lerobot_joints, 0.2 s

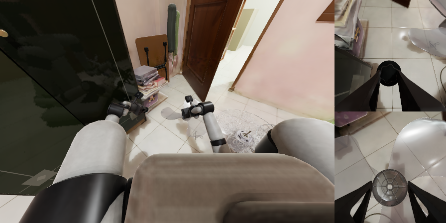R joints 7 7 -16 -128 7 80 5, 528 -84 274, 59 16 -79, 27 -96 0, 69. L joints 10 36 11 -129 2 52 -52, 542 232 308, 58 -47 -67, -64 -77 -1, 33. Torso joints 68. Base. Camera 61 61 785, 69 0 -73, 0 -100 0
{"right_j1.pos": 7.2, "right_j2.pos": 7.4, "right_j3.pos": -15.8, "right_j4.pos": -128.0, "right_j5.pos": 7.1, "right_j6.pos": 80.2, "right_j7.pos": 5.0, "right_grip.pos": 77, "left_j1.pos": 9.7, "left_j2.pos": 35.8, "left_j3.pos": 11.4, "left_j4.pos": -129.2, "left_j5.pos": 2.3, "left_j6.pos": 51.7, "left_j7.pos": -51.6, "left_grip.pos": 37, "t1.pos": 67.5, "forward.pos": 0.0, "left.pos": 0.0, "turn_left.pos": 0.0}

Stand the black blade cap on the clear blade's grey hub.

{"right_j1.pos": 6.9, "right_j2.pos": 6.7, "right_j3.pos": -18.8, "right_j4.pos": -122.5, "right_j5.pos": 5.9, "right_j6.pos": 75.6, "right_j7.pos": 5.0, "right_grip.pos": 32, "left_j1.pos": 9.7, "left_j2.pos": 35.8, "left_j3.pos": 11.4, "left_j4.pos": -129.2, "left_j5.pos": 2.3, "left_j6.pos": 51.7, "left_j7.pos": -51.6, "left_grip.pos": 0, "t1.pos": 67.5, "forward.pos": 0.0, "left.pos": 0.0, "turn_left.pos": 0.0}
